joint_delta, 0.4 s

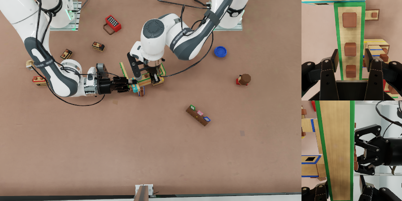R joints 9 39 16 -111 102 107 117, 512 -37 181, -6 100 1, 2 -1 100, 52. L joints -29 29 -19 -97 12 124 18, 467 39 165, 1 0 -100, -95 -33 -1, 48. Camera 885 16 1050, -32 2 -95, 1 100 2

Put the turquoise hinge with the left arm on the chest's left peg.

R467482474468464462498499 L500494501502499489499499
